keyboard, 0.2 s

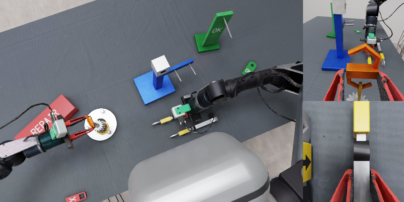R 125 895 146, -43 89 -16, -35 1 94, 15. L -203 688 82, 89 19 40, 42 -3 -91, 36. Camera 919, 0 97 22, 100 0 0

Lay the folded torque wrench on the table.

R> f1 w2 x15 L> x36
